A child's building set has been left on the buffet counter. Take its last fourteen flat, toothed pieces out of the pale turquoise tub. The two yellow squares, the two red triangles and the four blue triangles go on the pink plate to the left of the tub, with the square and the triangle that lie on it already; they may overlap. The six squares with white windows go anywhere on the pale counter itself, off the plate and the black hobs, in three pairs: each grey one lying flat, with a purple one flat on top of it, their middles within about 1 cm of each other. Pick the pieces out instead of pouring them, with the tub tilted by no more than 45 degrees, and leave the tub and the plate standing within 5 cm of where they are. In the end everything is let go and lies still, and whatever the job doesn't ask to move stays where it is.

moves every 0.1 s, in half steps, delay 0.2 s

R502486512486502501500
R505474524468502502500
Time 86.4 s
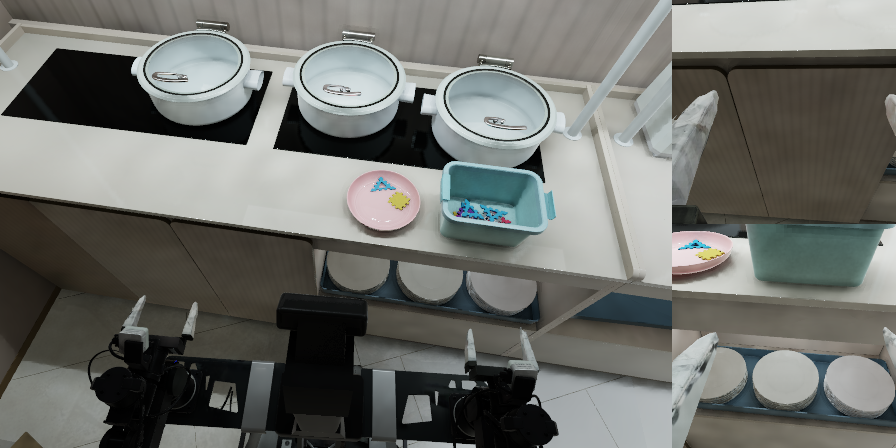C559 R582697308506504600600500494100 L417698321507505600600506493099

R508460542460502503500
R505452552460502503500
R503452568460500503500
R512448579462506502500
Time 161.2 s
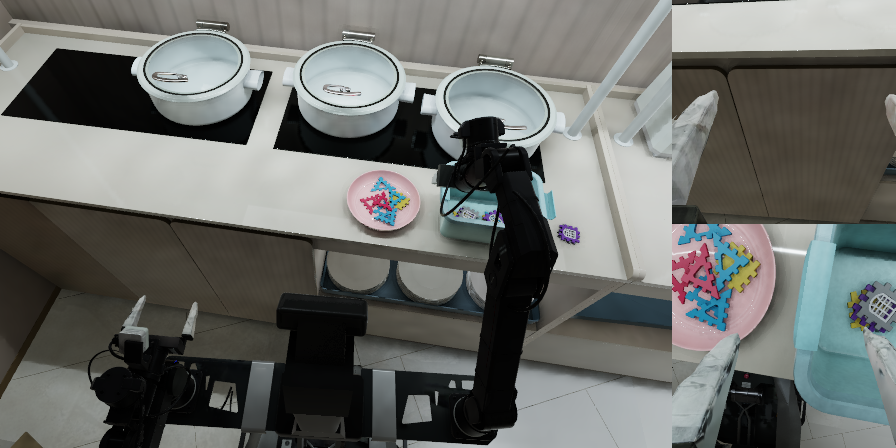C559 R569685389493587549599510496078 L417698321507505600600506493099

R583554493491510493513
R569562495489510494507
R547566499490506495500
R531568503490504495500
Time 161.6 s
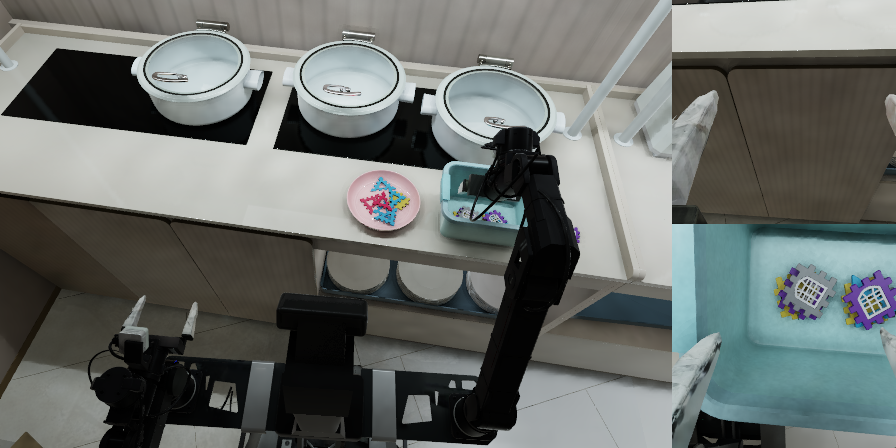C559 R588693387501590544599505489097 L417698321507505600600506493099

R515568505488504496500
R504560509489502498500
R497548510491500499500
R497540508491500499500
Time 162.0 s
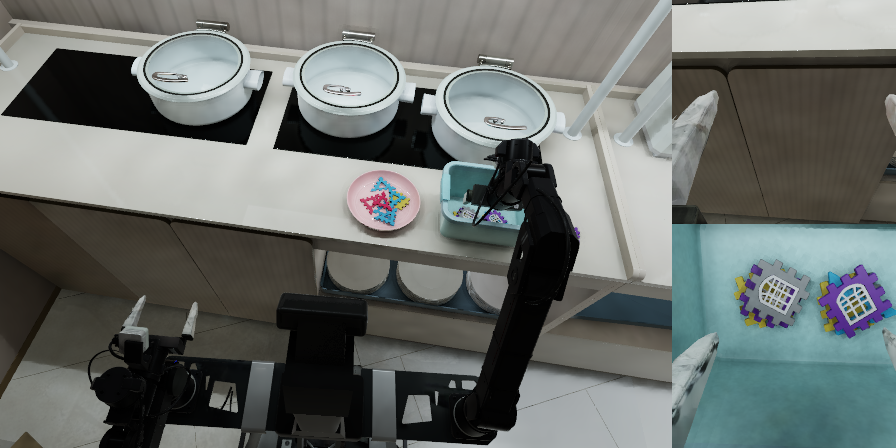C559 R594705388504592538599501486099 L417698321507505600600506493099

R498530505493500498500
R497524503
R497510503
R496504501
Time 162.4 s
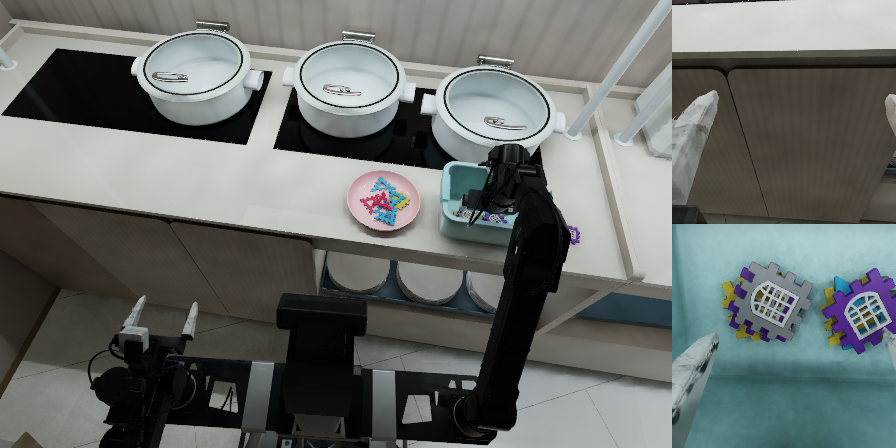C559 R594712389505594533599500486099 L417698321507505600600506493099

hold
hold
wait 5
R505506513508512505460
R512512525516522509460
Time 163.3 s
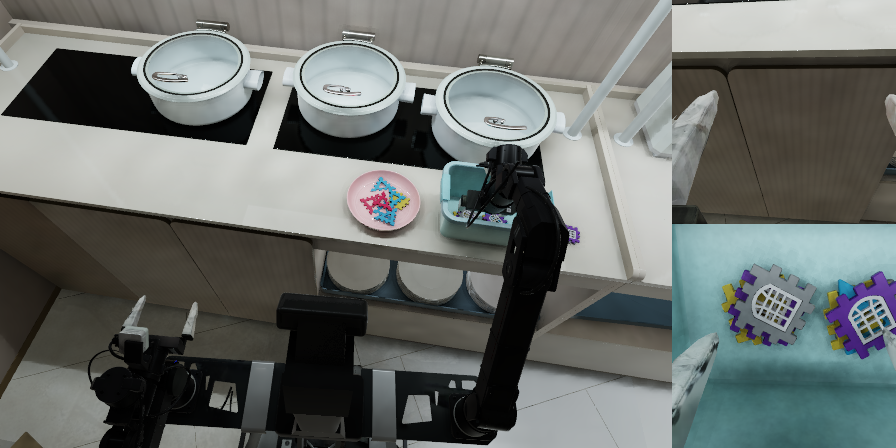C559 R593713390505594533599499486099 L417698321507505600600506493099

R505516517511528506475
R492516507501532504494
R481518501494528500500
R471524498489522500500
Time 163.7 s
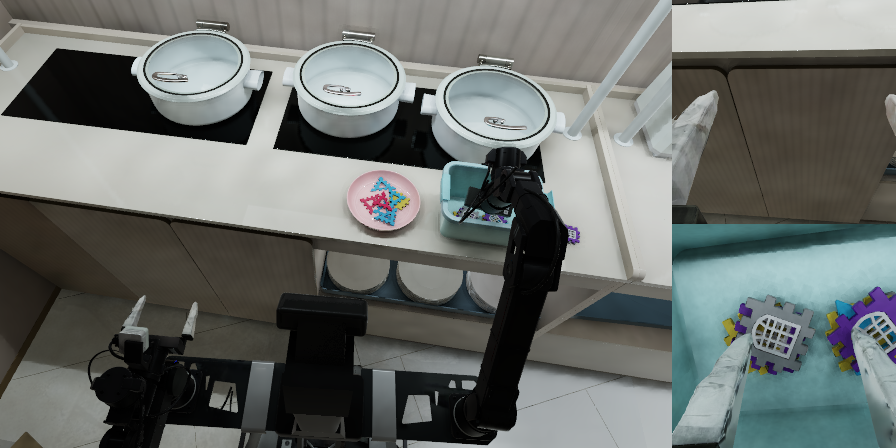C559 R595715393508592539595505469060 L417698321507505600600506493099

R477526496487516501500
R486522497488508502500
R493518498493504503500
R497514499494502502500
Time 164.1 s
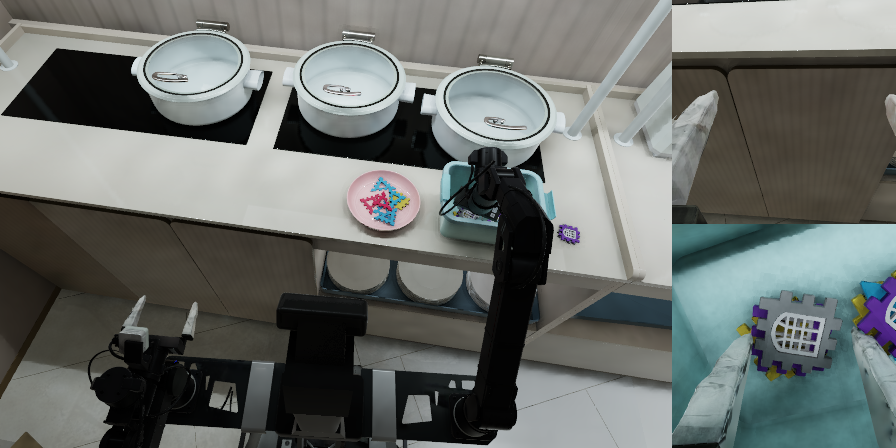C559 R590720393513594531589503455060 L417698321507505600600506493099

R499506498
hold
hold
hold
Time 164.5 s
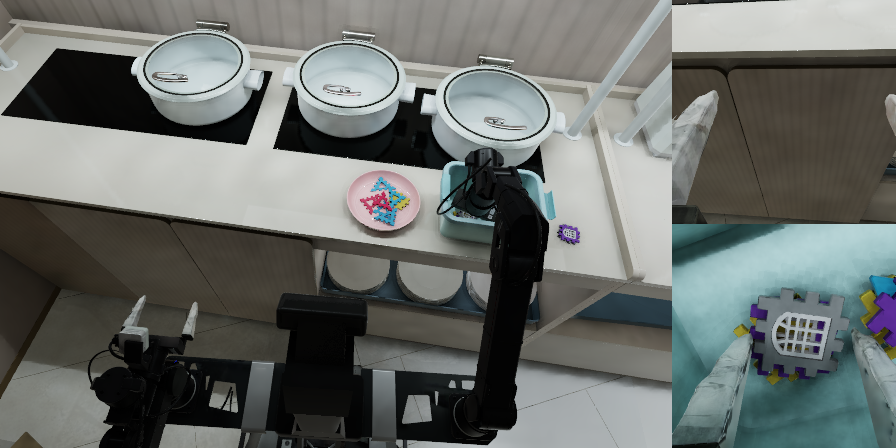C559 R590722392513595528588502453060 L417698321507505600600506493099

R503500501498500501500
R504500500494500502500
R504502500496500501495
R503502501500500500495
R503500501500500500492
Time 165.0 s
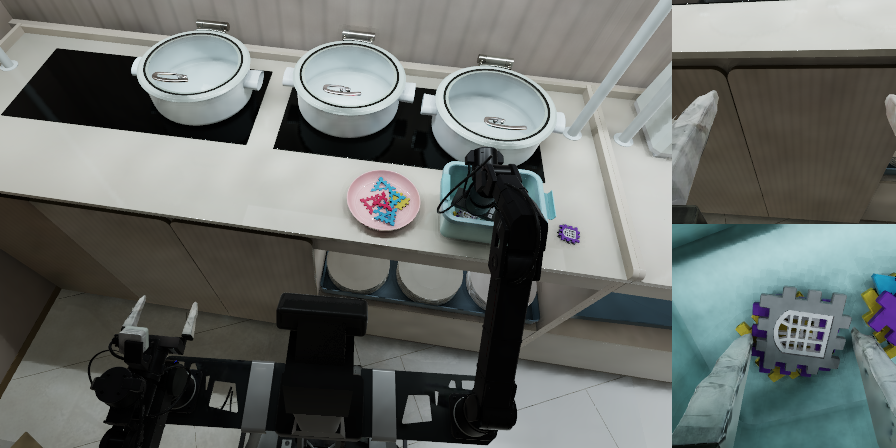C559 R590722392512596526588502453059 L417698321507505600600506493099

R504500499498500501492
R502500499500500500492
R502500499500500500492
R502500499500500500492
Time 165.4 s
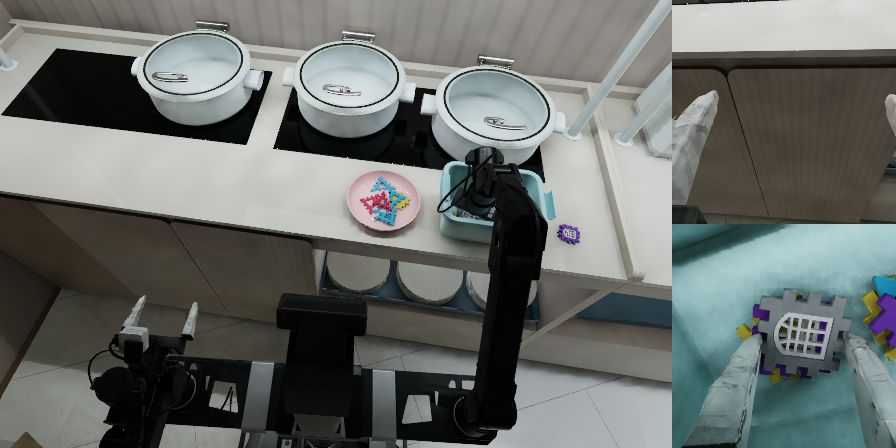C559 R590722392512596526588502453049 L417698321507505600600506493099

R502500499500500500492
R500500500500500500495
R500500500500500500495
R500500500500500500506
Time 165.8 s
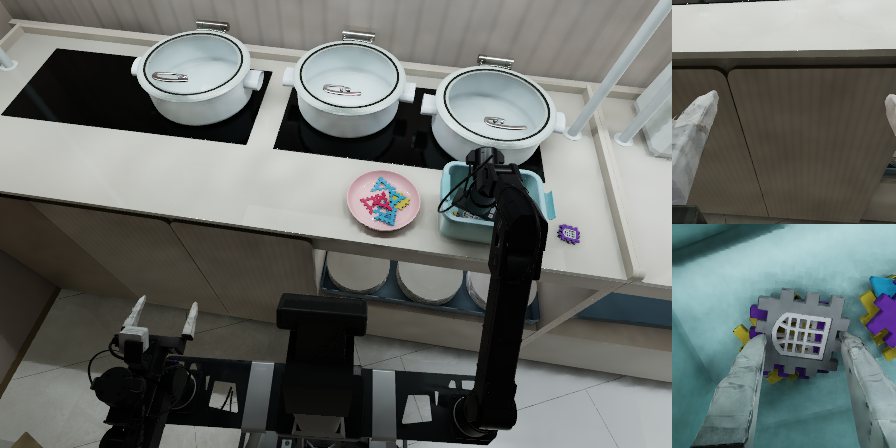C559 R590722392512596525588502453045 L417698321507505600600506493099

R504474499501500502504
R507448497
R524418495510500503500
R537406490517498504500
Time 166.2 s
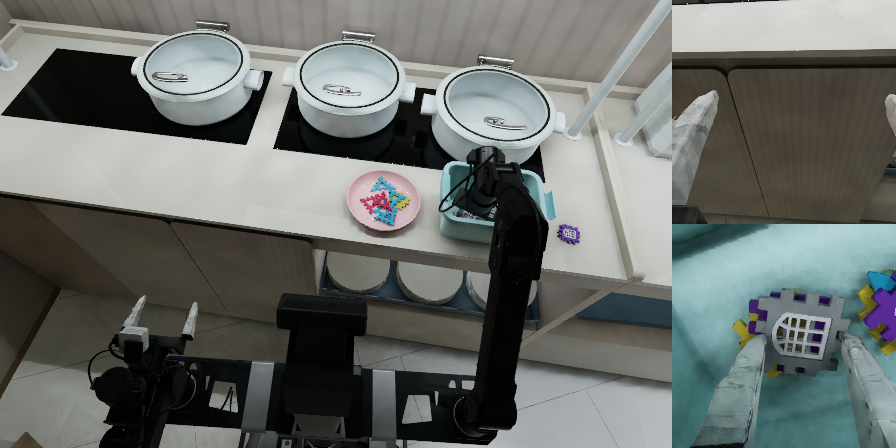C559 R590720391511596524588502453045 L417698321507505600600506493099

R558400477518500502500
R568398471518502497500
R579412465517504495500
R584422463515504494500
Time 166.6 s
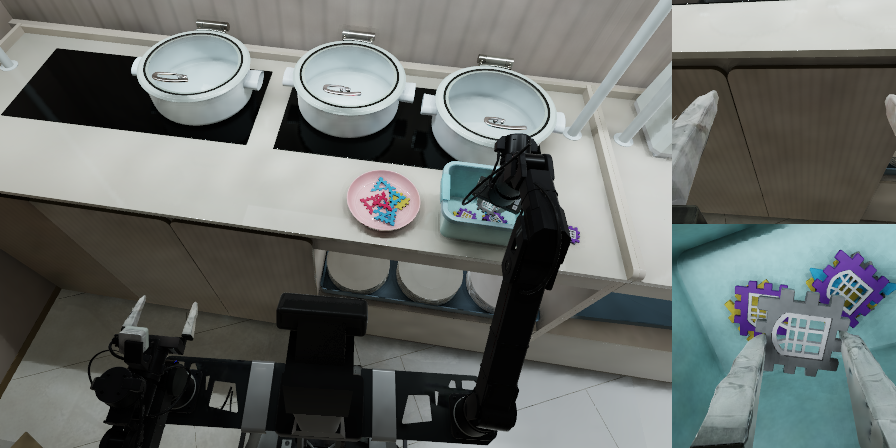C559 R598703388509594533589507455045 L417698321507505600600506493099

R598440460510504492500
R604458459507504491500
R611480459503506492500
R612496456499506492500
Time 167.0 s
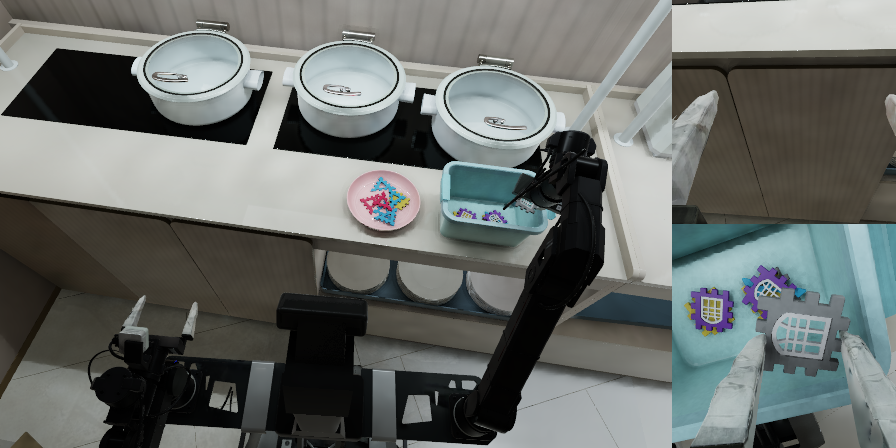C559 R616690381514591540589507455045 L417698321507505600600506493099

R610516457495506493500
R605532457492504497500
R600550459489504498500
R598562460487504501500
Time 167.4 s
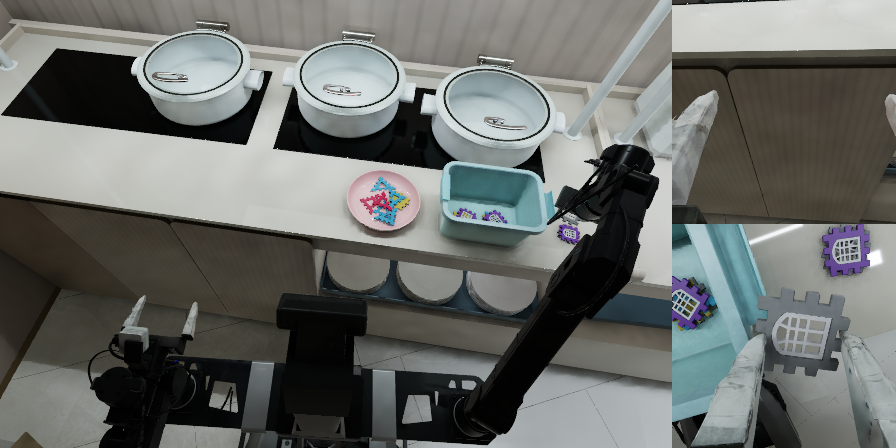C559 R637690372519590538588501453045 L417698321507505600600506493099

R585570469488502502500
R575578473489504504500
R559576486491502505500
R546576491491500510500
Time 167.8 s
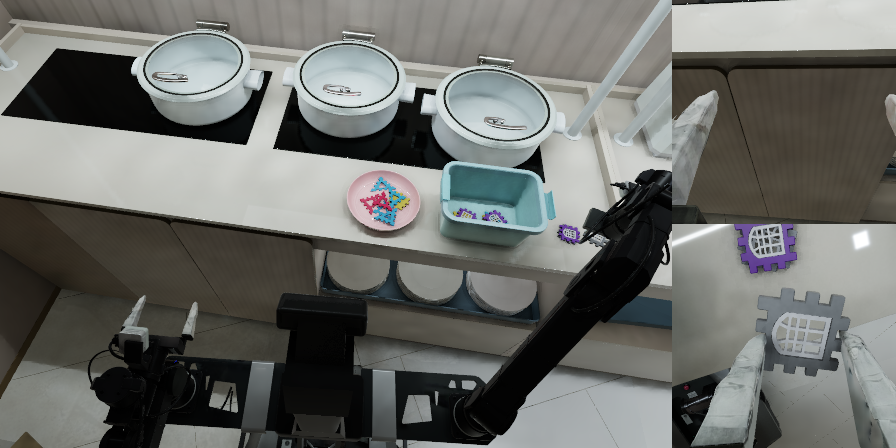C559 R655701365520593531588497452045 L417698321507505600600506493099

R533572498493500509500
R527564502496500506500
R514552503498498505500
R510544503498500505500
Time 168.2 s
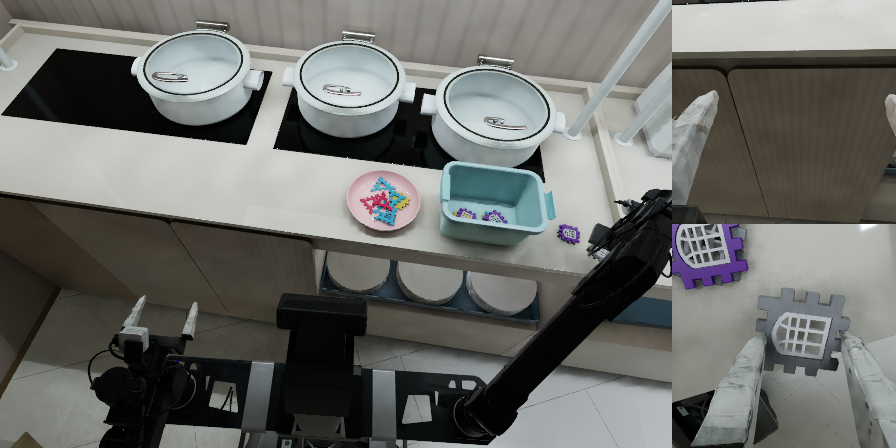C559 R663716363514596525587500452045 L417698321507505600600506493099

R506536500
R503530501
R500516500499500503514
R500506500498500501512
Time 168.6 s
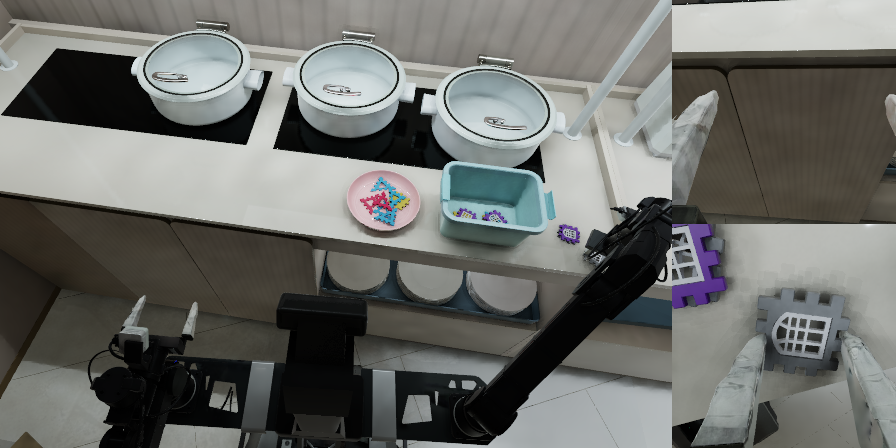C559 R665724364512596524588501452045 L417698321507505600600506493099

R501500502500500500507
hold
hold
hold
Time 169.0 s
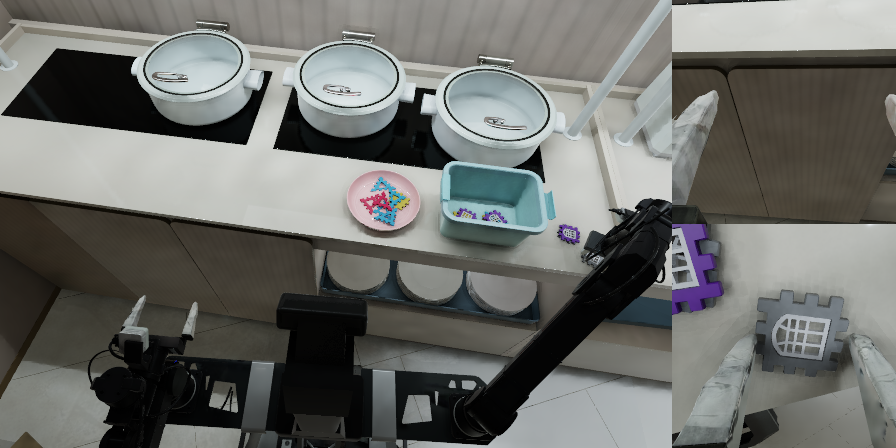C559 R665725364512596524588501452056 L417698321507505600600506493099

R496472500501498497500
R491444499502496495500
R479414502506492489500
R469394503509490486500
R444390511511486485500
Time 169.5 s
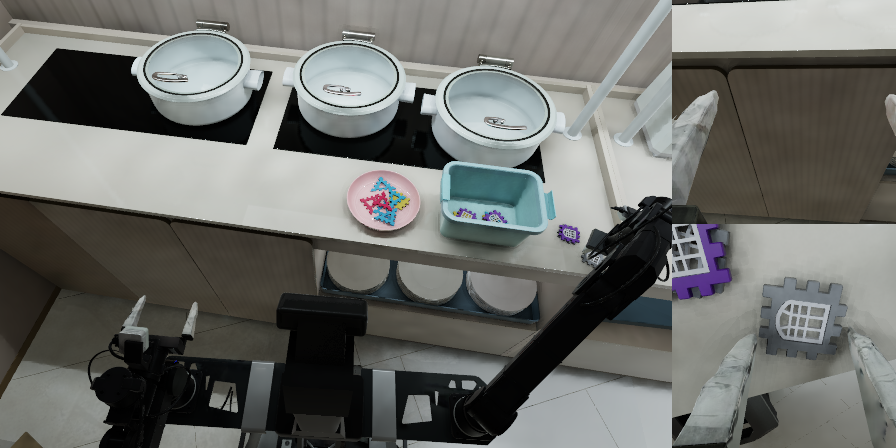C559 R664719363512596524588501453056 L417698321507505600600506493099

R430396519511484485500
R414410527511482489500
R409426531509482495500
R404444533507482495509
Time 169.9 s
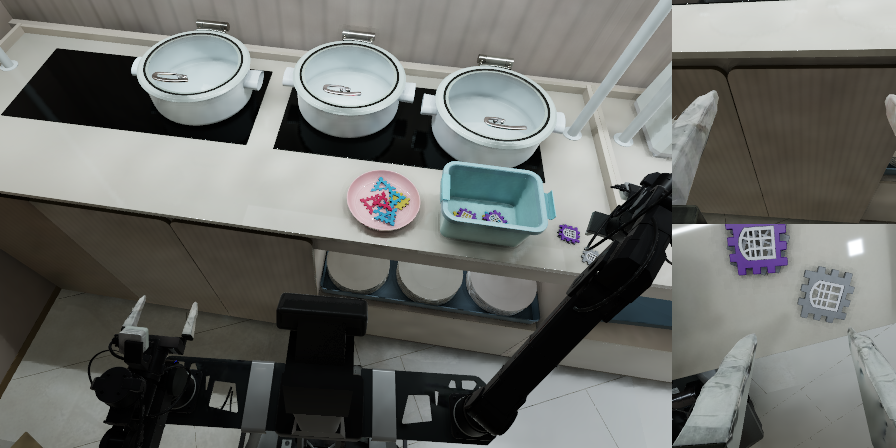C559 R654699366519592533592495461056 L417698321507505600600506493099

R401454537507482495509
R388464537507480495517
R384478539503480497513
R382496538500478500519
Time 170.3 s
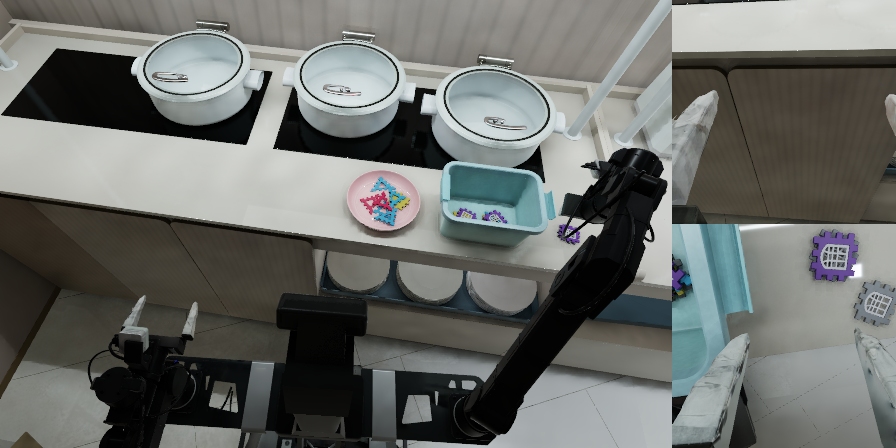C559 R635689373518590539596493472067 L417698321507505600600506493099

R386508538500478500513
R400528535497480499517
R411538530496480500511
R435554525493482505506
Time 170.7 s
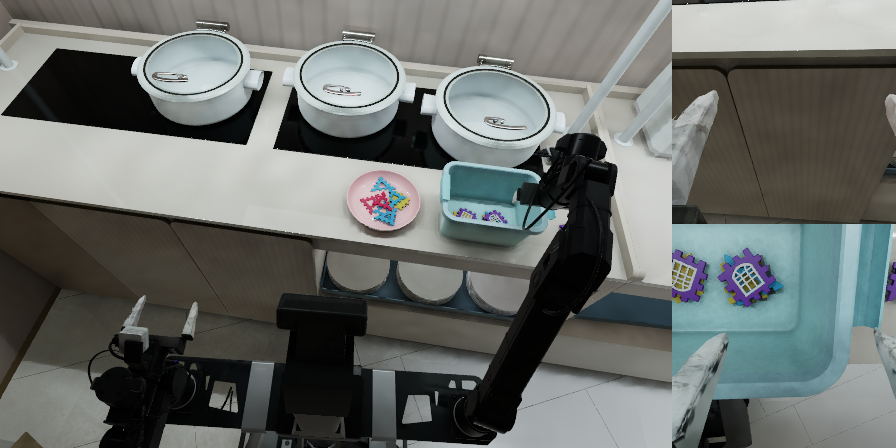C559 R613689380513590541599492486091 L417698321507505600600506493099

R454562524492486507500
R476566520490490508500
R488564518490490508500
R494552513492492507500
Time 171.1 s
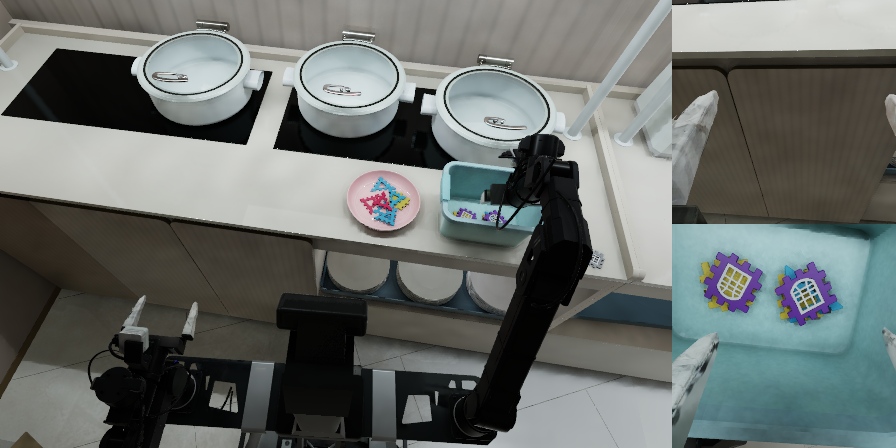C559 R601698386506592539600495496099 L417698321507505600600506493099

R499544509491496505500
R500532504494498502500
R501524504496500501500
R501510502
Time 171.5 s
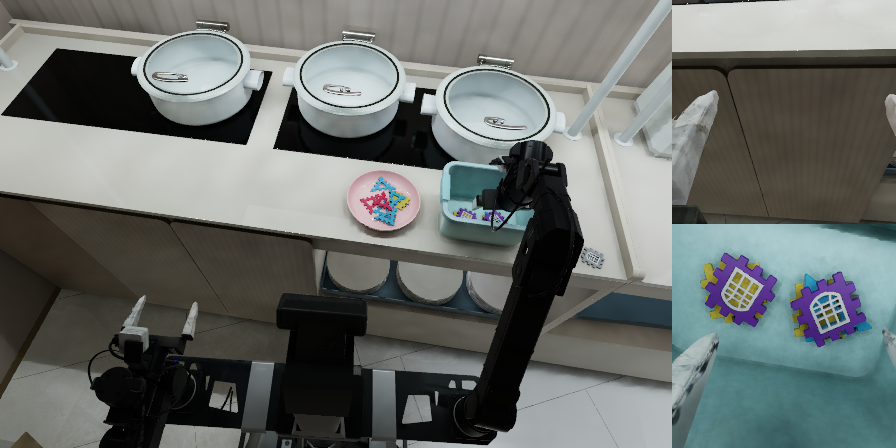C559 R600708388500594534600499501099 L417698321507505600600506493099

hold
hold
hold
hold
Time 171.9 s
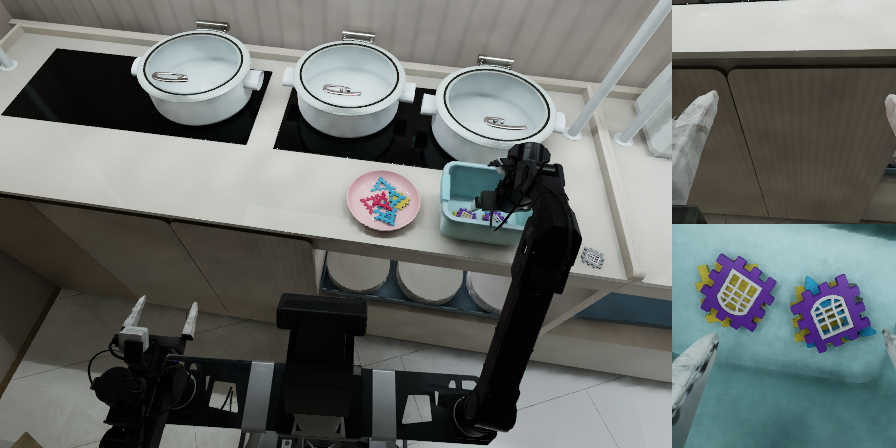C559 R600710389500594533600500501099 L417698321507505600600506493099

R489512504496488495462
R476526509494476490462
R496530512493472492476
R521526509493474498494
R541522506496484500500
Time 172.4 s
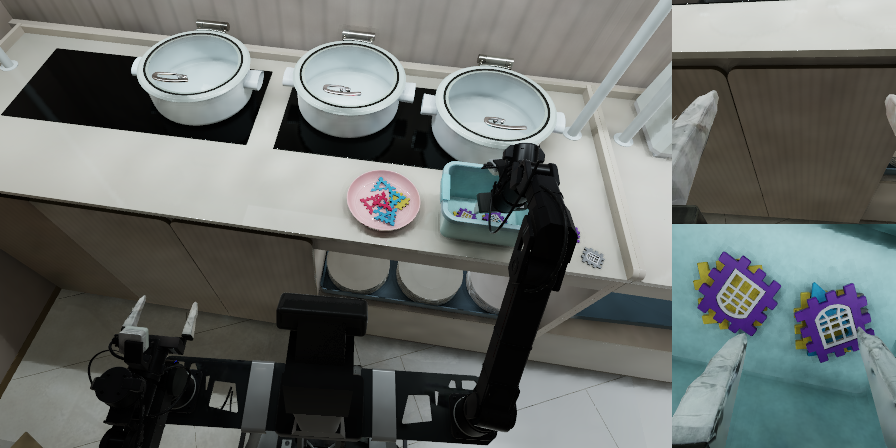C559 R598713390500595531599496512065 L417698321507505600600506493099

R539520502496490501500
R523518499494494500500
R517518500494496500500
R509516501496496500500
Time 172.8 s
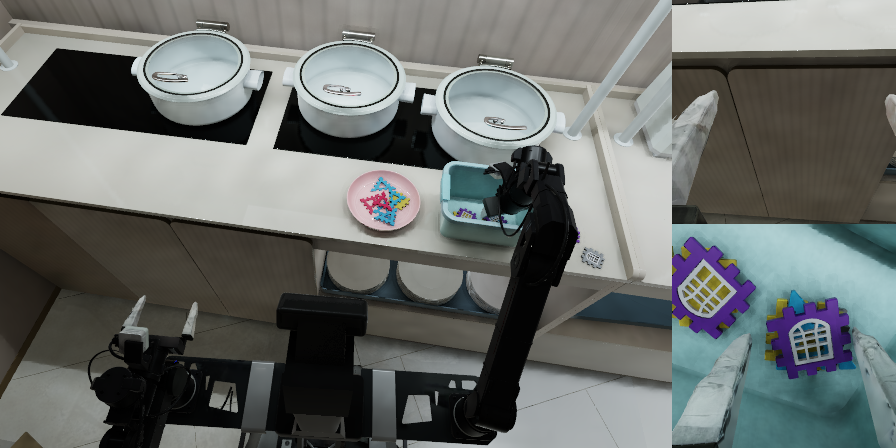C559 R604718391497596527597497524061 L417698321507505600600506493099

R506514500495500498500
R502506499
hold
hold
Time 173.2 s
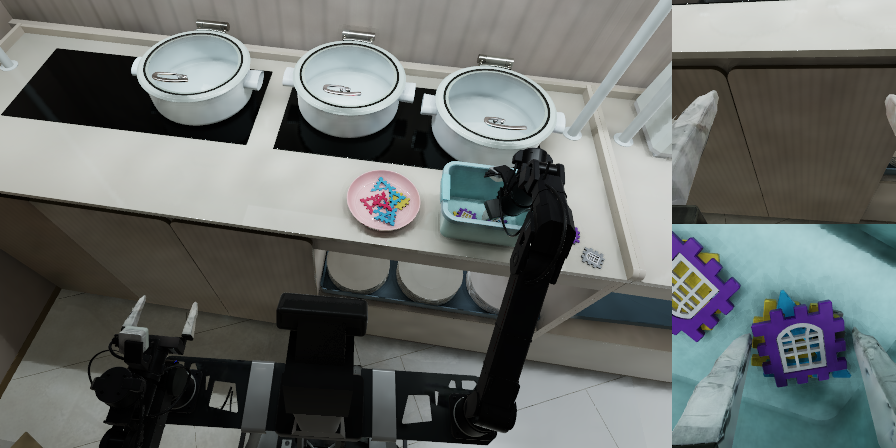C559 R606721390496597523597498526061 L417698321507505600600506493099

hold
R498498501
R496498501497498499500
R496498501497498499495
R497500503498500501495
R498502501500500500492
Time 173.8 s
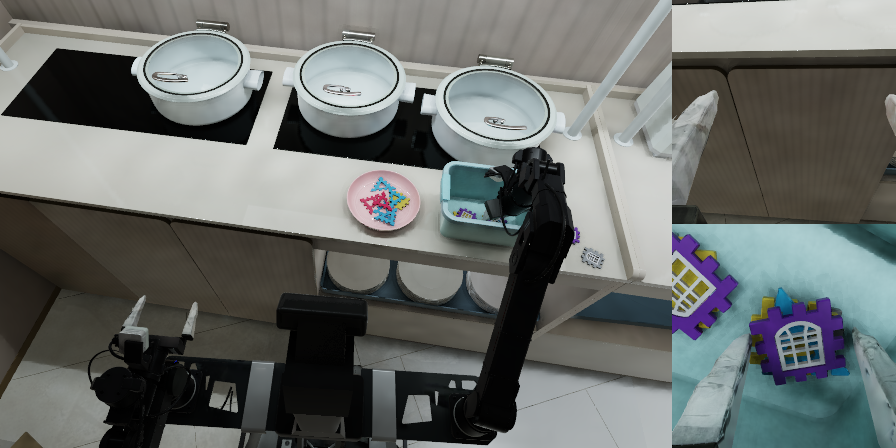C559 R606721390497597522597497526060 L417698321507505600600506493099

R498502501500500500492
R497500499500500500492
R498498501500500500492
R498498501500500500492
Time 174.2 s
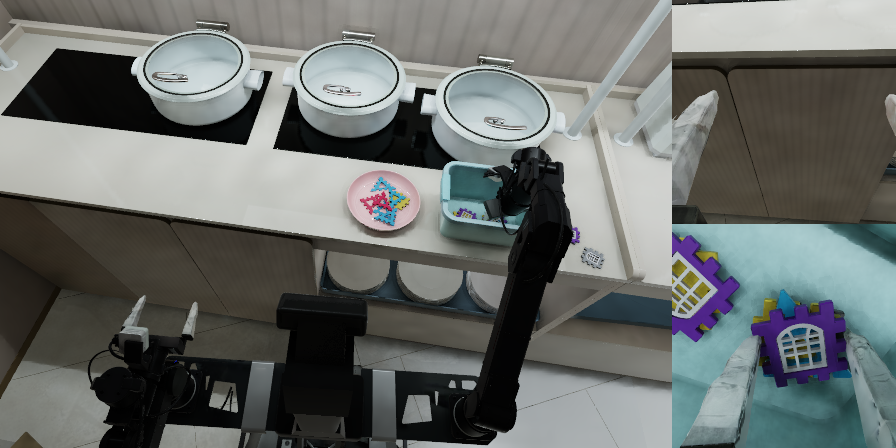C559 R606721390497598521597498526050 L417698321507505600600506493099

R501498502500500500492
R500500500500500500495
R500502500500500500495
R499502498500500500506
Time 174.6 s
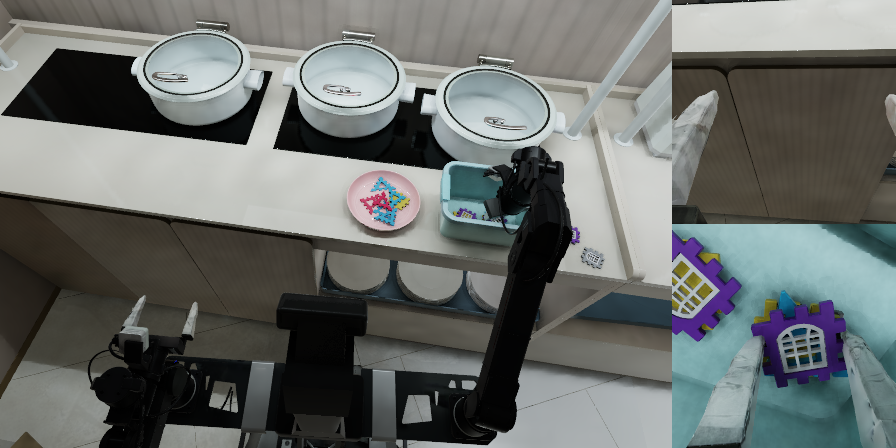C559 R605721390497598521596497526047 L417698321507505600600506493099

hold
hold
hold
hold
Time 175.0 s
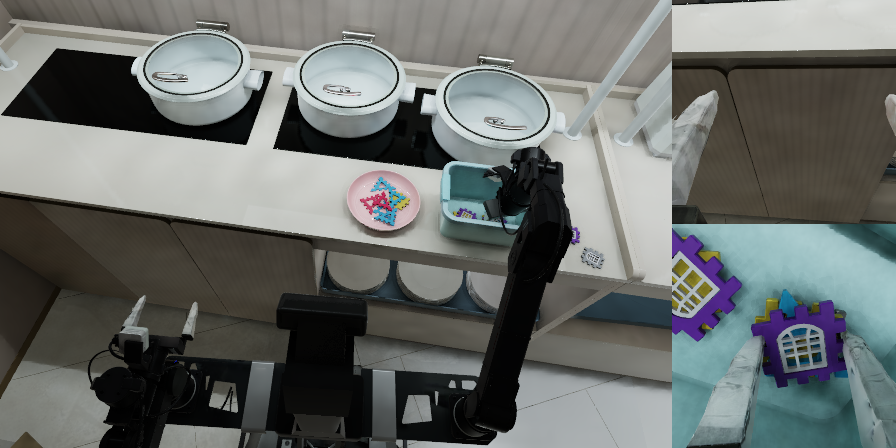C559 R605721390497598521596498526047 L417698321507505600600506493099

R499472498504500499504
R499444496509502496500
R496412491518504491500
R495392483524508484500
R512388470523512487500
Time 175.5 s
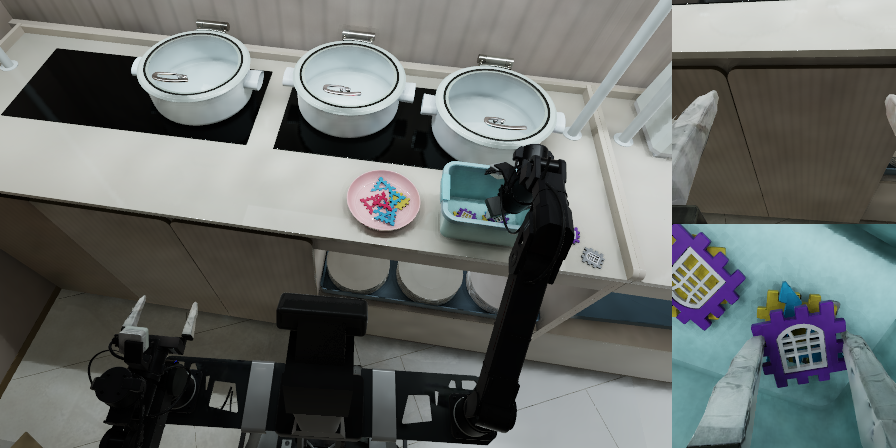C559 R605715390499597524597495525047 L417698321507505600600506493099

R527392464520514490500
R564414460514518492500
R589432459510520494500
R611462459509522496500
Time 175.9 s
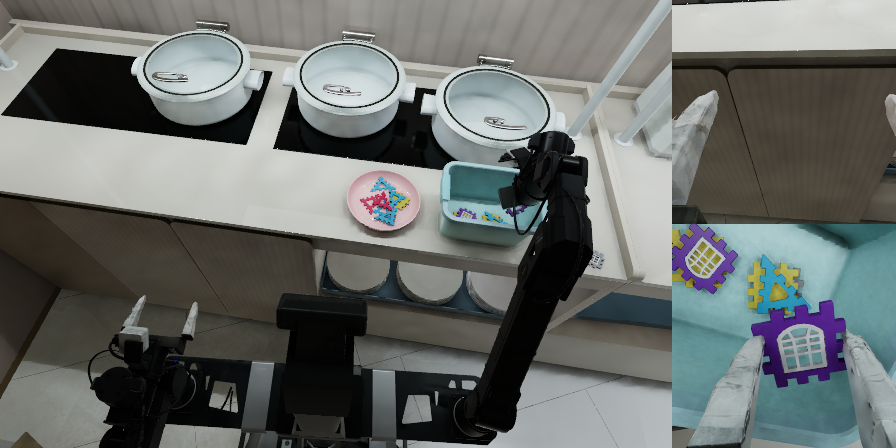C559 R608694384510592538597483516047 L417698321507505600600506493099

R615484459507520497500
R616512457499520498500
R613528458497518499500
R607548460494516502500
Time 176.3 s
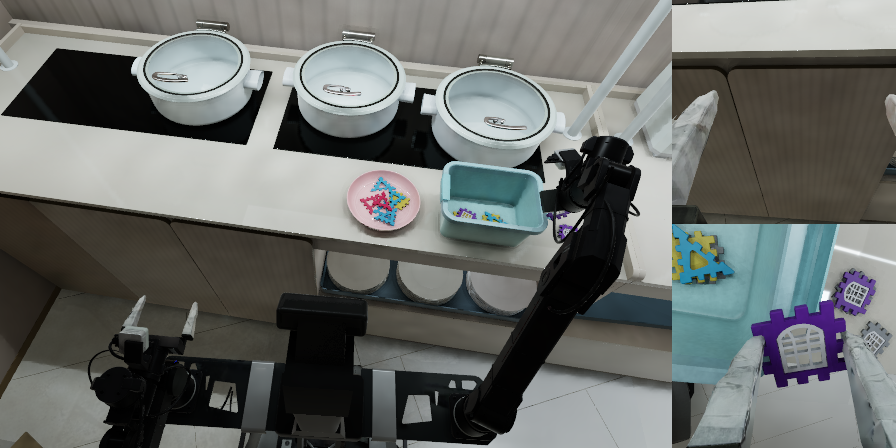C559 R629687376518590541598480502047 L417698321507505600600506493099

R602564460491516504500
R592576466490516506500
R583580472491514510500
R566580481494510513500
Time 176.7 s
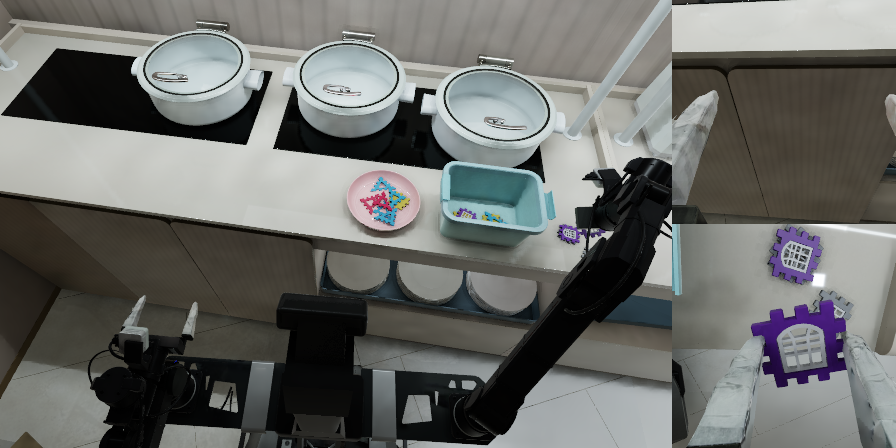C559 R649695369522591536598480492047 L417698321507505600600506493099

R557580486494510513500
R540572493494506513500
R530568499494504513500
R520556503495504508500
